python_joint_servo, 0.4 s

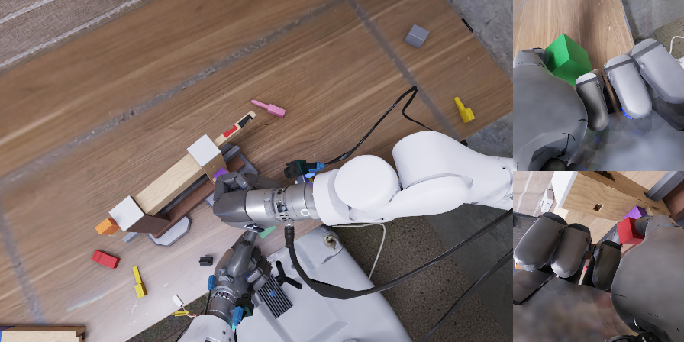R joints -26 -47 -44 -127 -105 52 8, 507 -17 154, 71 -4 -70, -8 -100 -3, 15, tips -20 -152 232, -16 -170 231, -4 -138 138, 19 -142 130, 32 -145 124. L joints 54 46 33 -123 -105 35 47, 408 -24 94, 28 -96 -4, -7 2 -100, 38, tips -50 144 230, -49 191 231, -18 138 131, 4 142 127, 22 144 123. Camera 386 2 768, 18 -11 -98, -54 -84 0
right.servo_j([-0.448, -0.814, -0.761, -2.213, -1.839, 0.900, 0.144])
right.gripper.move(0.015)
right.move_thumb(-0.020, -0.152, 0.232)
right.move_index(-0.016, -0.170, 0.231)
right.move_middle(-0.004, -0.138, 0.138)
right.move_ring(0.019, -0.142, 0.130)
right.move_little(0.032, -0.145, 0.124)
left.servo_j([0.946, 0.796, 0.572, -2.148, -1.840, 0.614, 0.818])
left.gripper.move(0.038)
left.move_thumb(-0.050, 0.144, 0.230)
left.move_index(-0.049, 0.191, 0.231)
left.move_middle(-0.018, 0.138, 0.131)
left.move_ring(0.004, 0.142, 0.127)
left.move_little(0.022, 0.144, 0.123)

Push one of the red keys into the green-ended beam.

right.servo_j([-0.458, -0.821, -0.759, -2.216, -1.853, 0.888, 0.134])
right.gripper.move(0.000)
left.gripper.move(0.000)
left.move_thumb(-0.051, 0.143, 0.230)
left.move_index(-0.049, 0.190, 0.231)
left.move_little(0.022, 0.145, 0.123)
